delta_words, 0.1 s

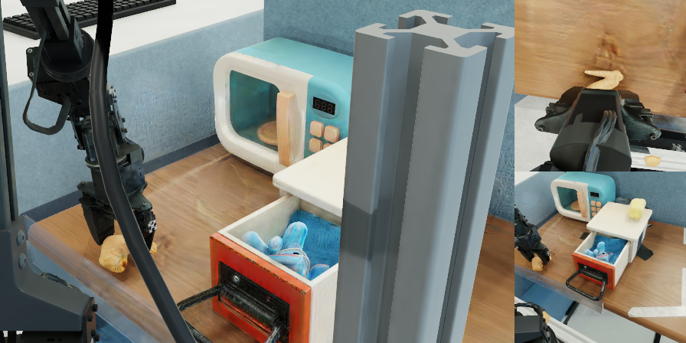R -142 375 548, 1 100 -1, 84 -1 -54, 42. Camera 403, 0 47 88, 100 0 0

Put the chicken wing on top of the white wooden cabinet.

R right 22 up 42 away 7 tipaway 1 cw 1 tipleft 1 close 42
